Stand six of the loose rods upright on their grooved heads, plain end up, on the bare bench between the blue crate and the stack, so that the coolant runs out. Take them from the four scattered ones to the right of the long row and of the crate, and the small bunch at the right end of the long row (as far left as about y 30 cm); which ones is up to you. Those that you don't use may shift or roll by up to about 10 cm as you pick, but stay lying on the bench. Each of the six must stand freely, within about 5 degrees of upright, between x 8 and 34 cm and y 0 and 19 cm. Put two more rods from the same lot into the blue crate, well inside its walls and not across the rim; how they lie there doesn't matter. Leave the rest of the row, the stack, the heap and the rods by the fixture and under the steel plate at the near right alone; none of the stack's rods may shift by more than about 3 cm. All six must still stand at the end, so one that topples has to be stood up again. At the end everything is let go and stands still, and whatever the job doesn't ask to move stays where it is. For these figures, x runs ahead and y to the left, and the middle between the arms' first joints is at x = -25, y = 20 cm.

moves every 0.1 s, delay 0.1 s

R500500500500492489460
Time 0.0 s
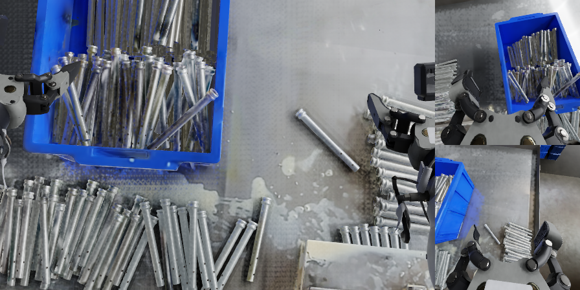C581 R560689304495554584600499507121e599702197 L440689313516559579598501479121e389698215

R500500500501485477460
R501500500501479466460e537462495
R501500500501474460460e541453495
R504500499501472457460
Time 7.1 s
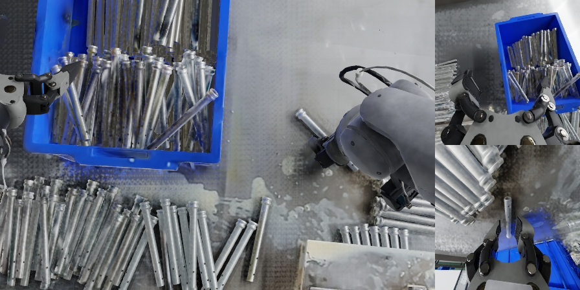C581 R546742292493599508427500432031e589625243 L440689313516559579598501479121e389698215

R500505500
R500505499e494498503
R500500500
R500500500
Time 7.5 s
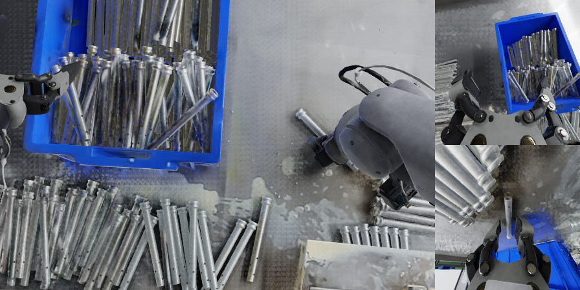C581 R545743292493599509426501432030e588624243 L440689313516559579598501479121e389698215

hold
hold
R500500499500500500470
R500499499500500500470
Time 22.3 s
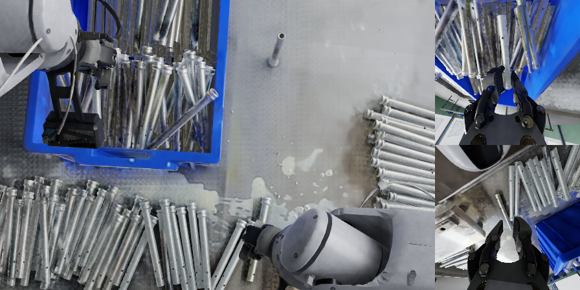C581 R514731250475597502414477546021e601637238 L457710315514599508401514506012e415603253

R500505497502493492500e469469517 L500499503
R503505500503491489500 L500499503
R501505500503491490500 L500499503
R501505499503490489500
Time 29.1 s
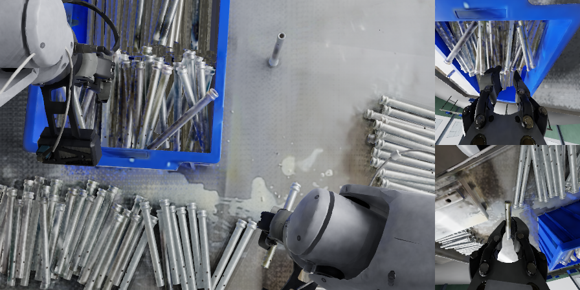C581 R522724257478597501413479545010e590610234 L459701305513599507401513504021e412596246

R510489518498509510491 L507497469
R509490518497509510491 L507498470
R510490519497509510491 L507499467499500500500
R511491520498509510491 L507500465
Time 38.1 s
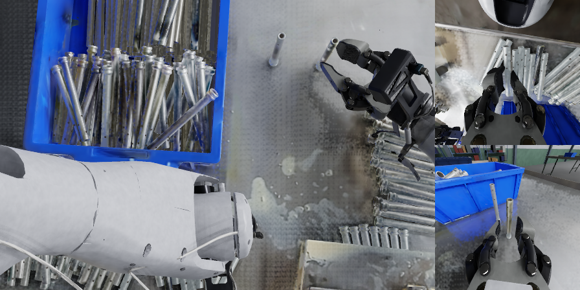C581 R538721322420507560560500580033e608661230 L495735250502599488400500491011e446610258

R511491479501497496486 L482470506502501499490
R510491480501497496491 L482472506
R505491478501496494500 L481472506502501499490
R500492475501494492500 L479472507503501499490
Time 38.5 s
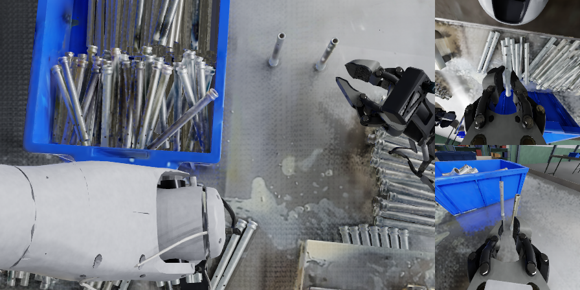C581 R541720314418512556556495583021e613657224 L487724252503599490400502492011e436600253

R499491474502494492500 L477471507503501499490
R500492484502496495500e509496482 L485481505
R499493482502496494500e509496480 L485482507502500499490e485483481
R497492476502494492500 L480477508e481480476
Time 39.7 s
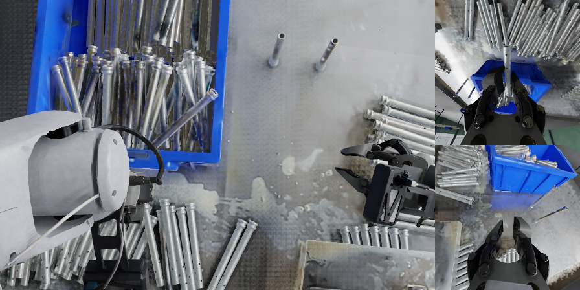C581 R538715280416542533522472593021e624649198 L469700271506600500400506496011e416586236

R487494476503492491500 L497499537502500499490
R486495479503493491500 L498500534
R479498482503492490500 L497500532502501500490
R471501482503491489500 L497500534503501499490
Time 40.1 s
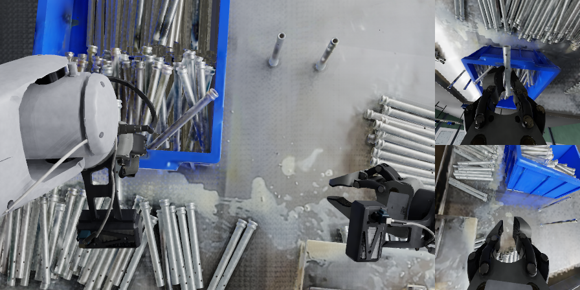C581 R534716270420553526508467594021e624650193 L467699285508600503400508497011e416589239

R474501486502492491500 L497500526
R473501487502492491500 L498500522502500500490
R470504487503491489500e496499525 L499500524502501500490
R471502486502491491500e496500523 L498501521502501499490
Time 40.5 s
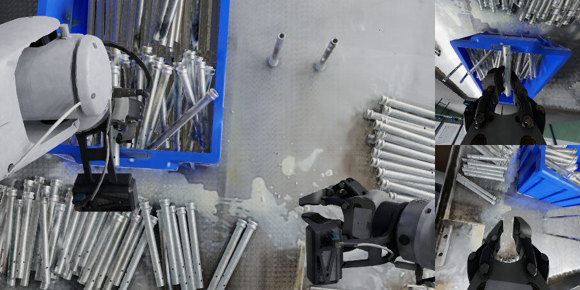C581 R525718264426565520493463593021e623648199 L466699295509599506400509499011e418591242

R471504484501491491500 L498503517502500499490
R469506484502490488500 L498505517502501499490
R475502487502491492500 L498504514
R477502487502490491500 L498508509502500500490
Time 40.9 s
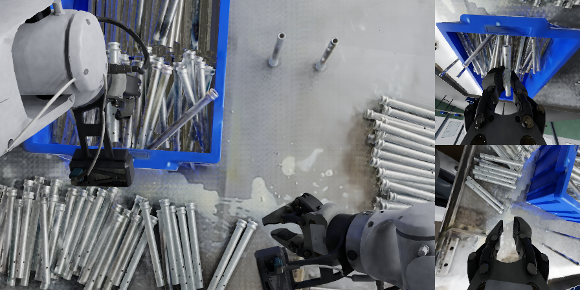C581 R515721258435574514477463590021e620646211 L466699302511599509401511500011e418593245

R477505488502490487500 L500511508503501499490
R476507484503487485500 L500515506503501499490e494509508
R482510484503487485500 L499516504503501499490
R487511484503487485500 L500515501503501499490
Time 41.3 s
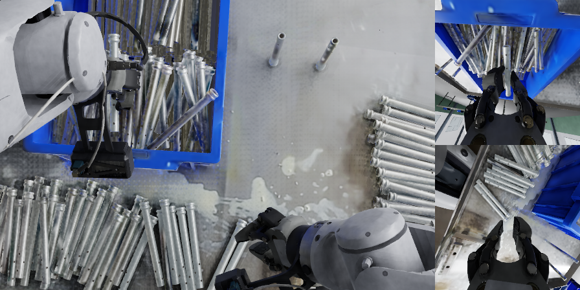C581 R508725252448585509458466584021e612642226 L466703306512598514401512502011e417595247

R491511485503487485500 L500513501503501499490
R493510487503487485500e470495531 L500511501502502498490
R494509489502487485500e468496530 L500510501502502498490
R494505493501492492500 L499507501
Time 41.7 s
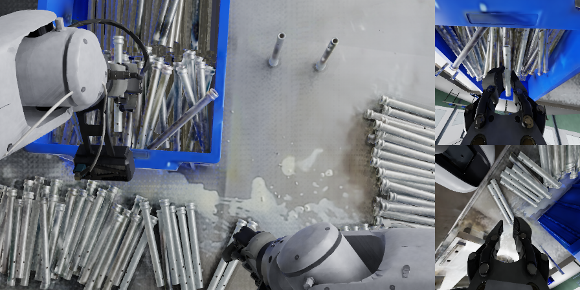C581 R507730247467594506438474574021e600638239 L466707307515597518401514504011e415597248

R495504494502492491500 L499506500501500500490
R498506495502491488500 L499506501502500500490
R497503496502492491500 L499505499
R498503498502493492500 L499504499501501500490
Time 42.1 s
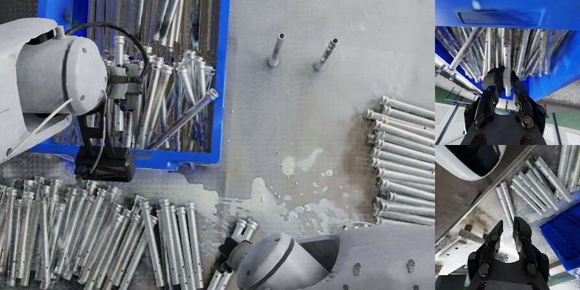C581 R506733244480598505427482566021e589636246 L466709307515597521401514505011e415598249

R499504498502492489500 L499503500
R498504499502492490500 L499503500
R499504500502491490500 L499502500
R501505500502491487500 L499502500
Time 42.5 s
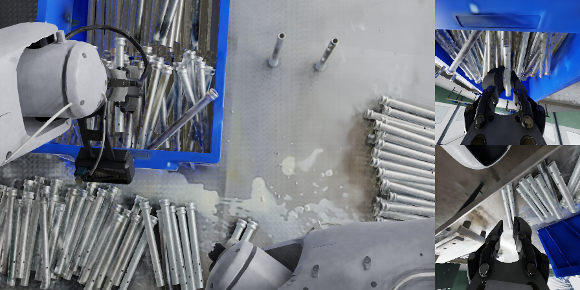C581 R506734244493600507418490557021e579634251 L466710307515596521401515506011e414598249

R500504501502492489500
R499502501502494493500
R500500500501497497500
hold
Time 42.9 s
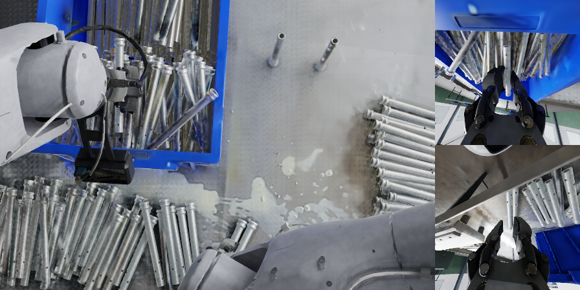C581 R507736244504599509413499549021e569632254 L466710307515596521401514506011e414598249

hold
hold
L500502500
L500505500
L500507500
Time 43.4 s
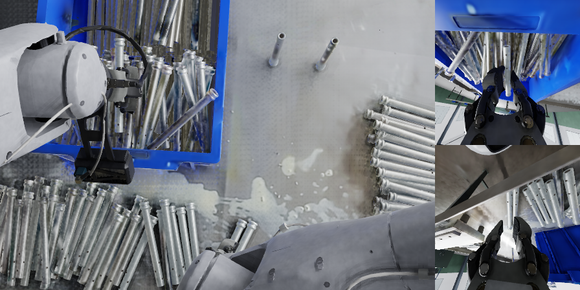C581 R507736244505599510413499549021e569632254 L466711307515596521401515506011e414599249

L500504500
L500504500
L500505501
L500507500
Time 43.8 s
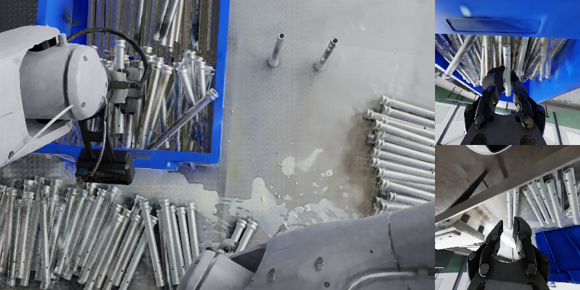C581 R507736244505599510413499549021e569632254 L466713307516596521401515506011e415600250

L500504500
L500504500
L500505500
L500507500
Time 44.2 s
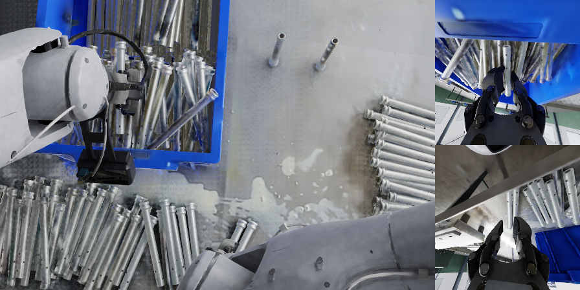C581 R507736244505599510413499549021e569632254 L466714307516596521401515506011e415601251

L501505500
L500500500
hold
hold
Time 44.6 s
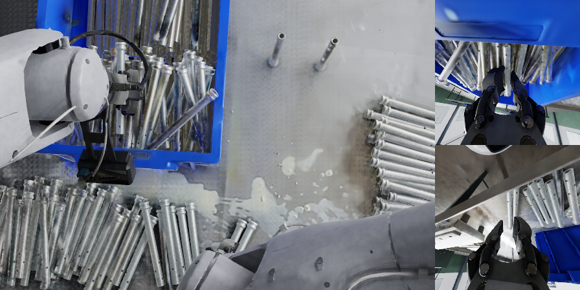C581 R507736244505599510413499549021e569632254 L465715308515596521401514506011e415601252

L499499499
L499498499
L500498499
L500498499
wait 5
R501504501
R502508501500499500500
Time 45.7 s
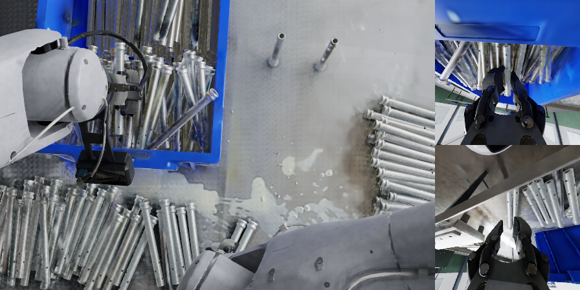C581 R507736244505599510412499548021e569632254 L465715307515596521401514506011e415601251

R503508501
R502508500
R501509501
R500507501
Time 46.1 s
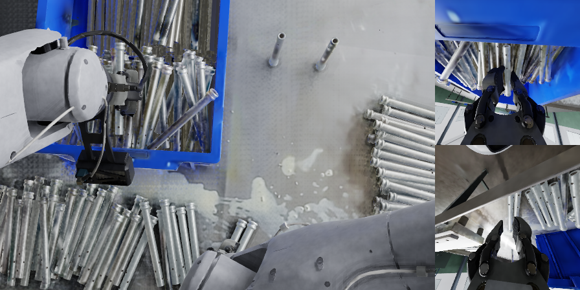C581 R507738244504599510412499547021e569634254 L465715307515596521401514506011e415601251

R500506501
R500505501
R502505499
R503505499
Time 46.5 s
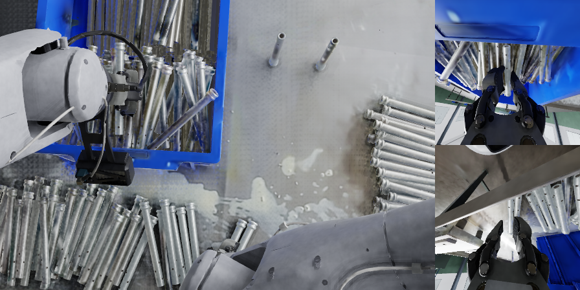C581 R507740244505599510412499548021e569635255 L465715307515596521401514506011e415601251

R504506499
R503507499e498500501
R502505499e497499501
R501502500500499499479
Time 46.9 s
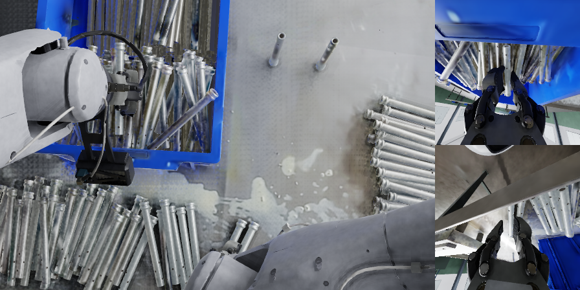C581 R508742243504599509412499548021e569636255 L465715307515596521401514506011e415601251

R501501501500499500479
R501501501500500500490
R501501501500501500491
R501501501500500500491
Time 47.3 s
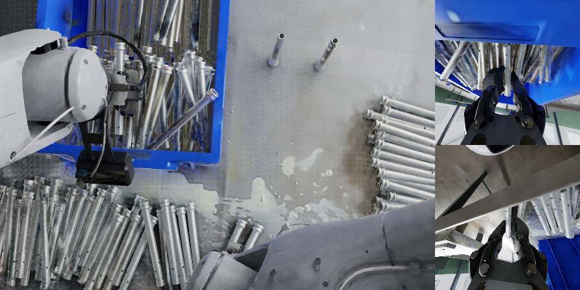C581 R508742243504599509412500547010e568636255 L465715307515596521401514506011e415601251

hold
hold
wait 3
R501496501 L500500500500500500518
R501490501 L500500500500500500518
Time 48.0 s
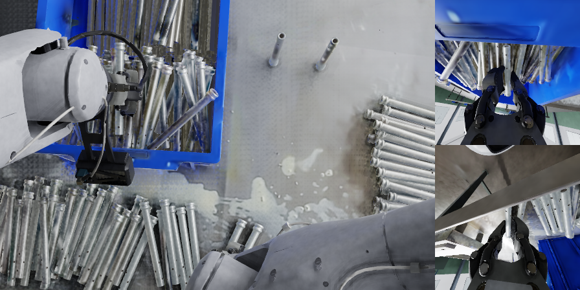C581 R509742244504599509412500547010e569635254 L465715307515596521401514506011e415601251

R502480505500503503491 L500496500500500500515
R502474509500505506491 L501492499
R506472516499508511491 L501482499
R509472521497510515491 L500475498
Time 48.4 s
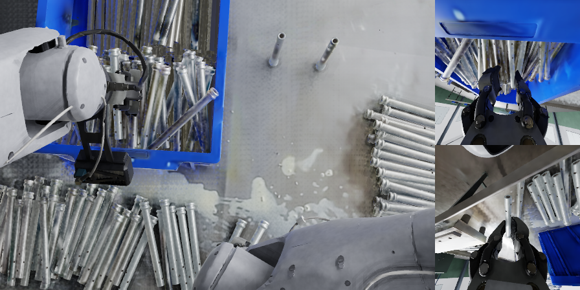C581 R510735245500600507414496551010e576632251 L465712307515597521401514506027e414599250

R513474526497513516491 L497467499501500500533
R515475526498514516491 L494465499501500500533
R517479525498513516491 L487465501501500500522
R519482525498512516491 L480468501501499500506
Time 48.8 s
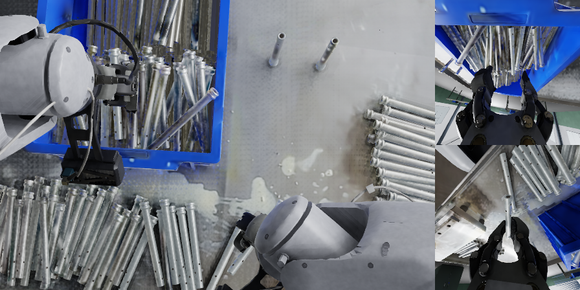C581 R513726254479598503426482565010e596632240 L463700306515597521401514506057e412594243

R514489518499509510491e524501475 L485479502
R516491518498510511491e520501474 L485483502
R520489522497510514491 L481481501
R527488528497513515491 L483483502
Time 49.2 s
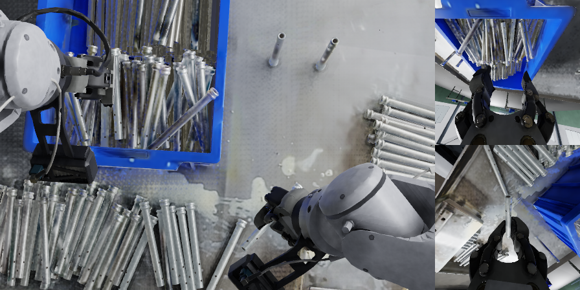C581 R519720262459591502441472576010e610636227 L456690306515597521401514506060e407590237

R526487526497514516491 L489488502e489500492
R522489527497514516491 L494495501e492502497
R518492529497514516491 L499498501
R509498532497513516491e502505496
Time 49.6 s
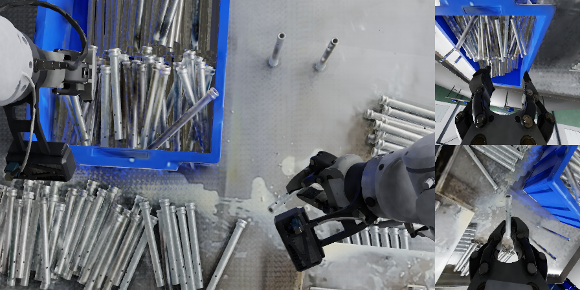C581 R526716273440580506464466587010e617641218 L453687306515596522401514505060e404590234

R502502534497513516491e498504506
R497507533497512514491
R494507532496512515491
R493507528496511516491
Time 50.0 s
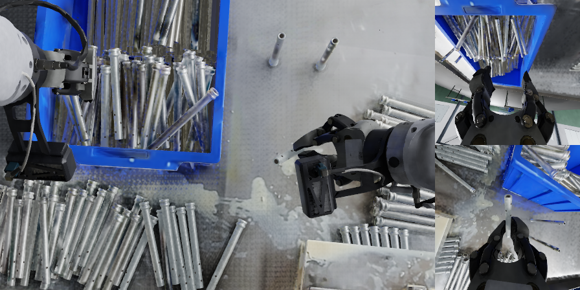C581 R525716285427567514485465592010e616644219 L453687306515596522401514505060e403590234

R494506528497511516491
R494506524496512515491
R494505521496512515491
R494504517497511516491
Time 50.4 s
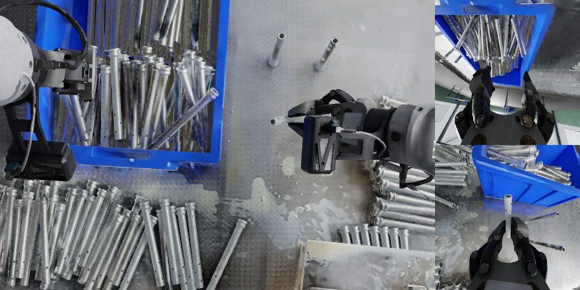C581 R522718297417551524509470595010e614649223 L453687306515596522401514505060e403590234

R496504516497511516491
R498503509497507509491
R497502507497507509491
R495500509498509513491
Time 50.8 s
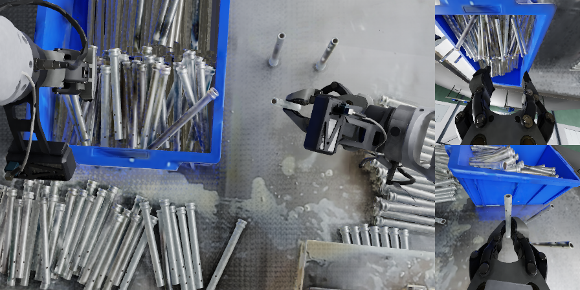C581 R520718302413537533527478594010e613654224 L453687306515596522401514505060e403590234

R496503505498506510491e499515498
R496504502498506509491
R497501504498508511491
R497504502498507510491
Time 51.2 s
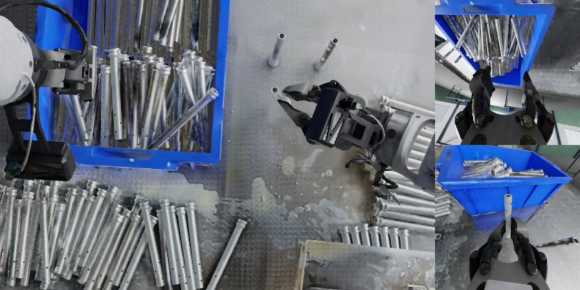C581 R519719305413525542540486591010e612659224 L453687306515596522401514505060e403590234

R496503503498508511491
R495502503497510513491
R496502500498506509491
R496501499499503506491
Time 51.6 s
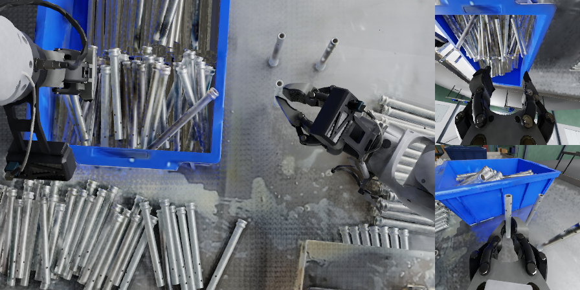C581 R518720306415513552552497585010e612664224 L453687306515596522401514505060e403590234

R498498502499503505491
R498499501499502503491
R499498501
R498497501
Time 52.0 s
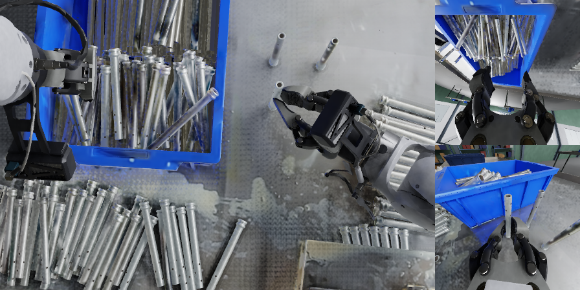C581 R517721306417511554555501584010e611666223 L453687306515596522401514505060e403590234

R498497501
R499497501
R500498501
hold
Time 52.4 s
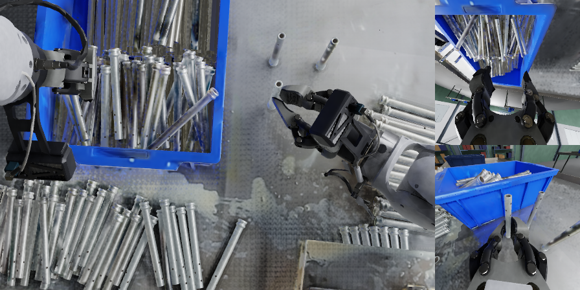C581 R517720307417510554555501584010e611666224 L453687306515596522401514505060e403590234

hold
R500502500
R500505500
R500507500
R500507499
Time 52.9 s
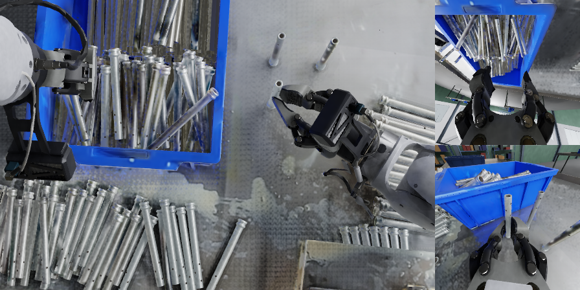C581 R517721307417509555555501584010e611666224 L453687306515596522401514505060e403590234

R500507499
R500507499
R500507499
R500507499
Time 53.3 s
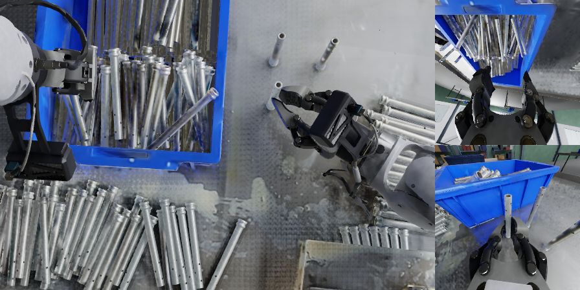C581 R517723307417509555555501584010e610667224 L453687306515596522401514505060e403590234

R500507499
R500507499
R500507499
R500500500500500500491
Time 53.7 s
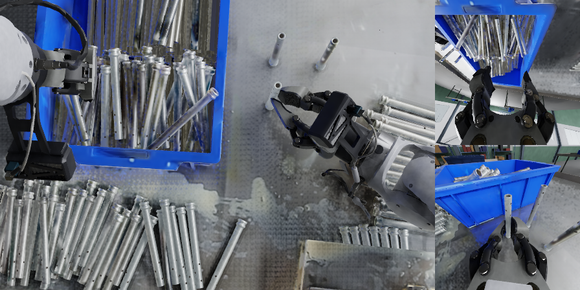C581 R517723307417508555555501584010e610668225 L453687306515596522401514505060e403590234

hold
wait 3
R500501500500500500525
R500501500500500500525
R500501500500500500520
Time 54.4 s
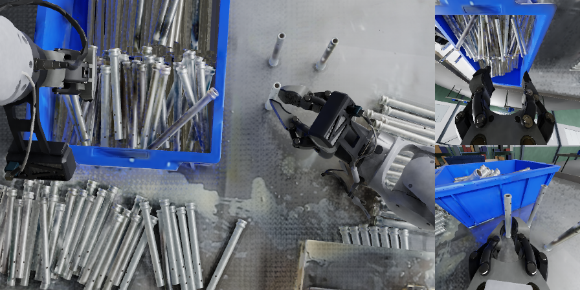C581 R517723307417508555555501584021e610668225 L453687306515596522401514505060e403590234

hold
hold
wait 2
R505498496
R510496493
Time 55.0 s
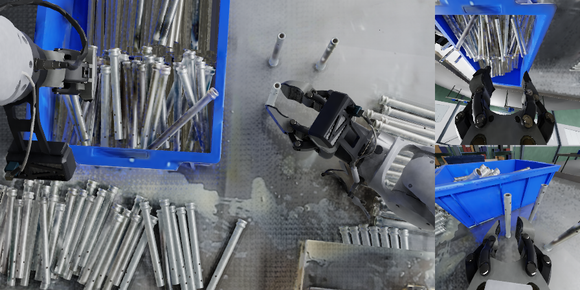C581 R517724307417508555555501584033e610668224 L453687306515596522401514505060e403590234

R515493485502497497487
R518491478503495494487
R515489475505492491491
R509490475506489489500
